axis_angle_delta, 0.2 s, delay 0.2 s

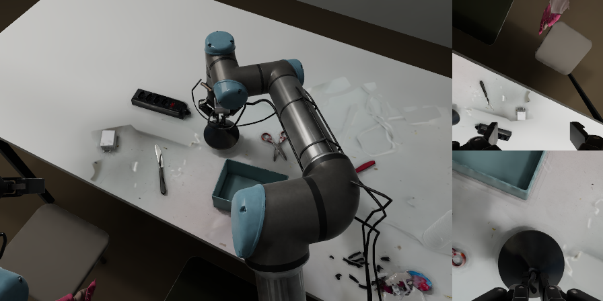R 750 -42 120, 0 0 -100, -1 100 0, 16. L 375 365 414, 47 -1 -88, -1 100 -1, 88. Camera 2 -31 1105, 54 -2 -84, -4 -100 0

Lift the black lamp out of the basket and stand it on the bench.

right position: 0.0 0.0 -1.7; gripper: 0.0
